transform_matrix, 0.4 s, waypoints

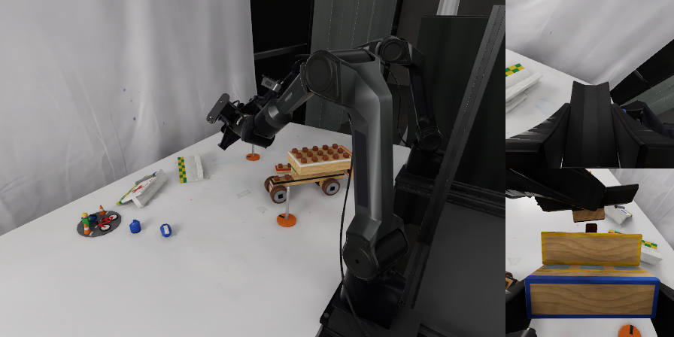R 450 -26 179, 33 72 -61, 93 -36 9, 95. L 471 56 211, 78 -59 -19, -31 -63 72, 43. Camera -47 715 497, 50 -73 -47, -83 -56 0
right matrix: 0.152 0.930 0.335 0.450 0.593 -0.357 0.722 -0.026 0.791 0.089 -0.606 0.179; gripper: 0.095
left matrix: 0.542 -0.306 0.782 0.471 0.505 -0.626 -0.594 0.056 0.672 0.717 -0.185 0.211; gripper: 0.043

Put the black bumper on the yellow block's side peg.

right matrix: 0.154 0.929 0.336 0.450 0.594 -0.359 0.720 -0.028 0.790 0.089 -0.607 0.179; gripper: 0.054
left matrix: 0.545 -0.301 0.783 0.471 0.507 -0.625 -0.593 0.050 0.668 0.720 -0.188 0.201; gripper: 0.000
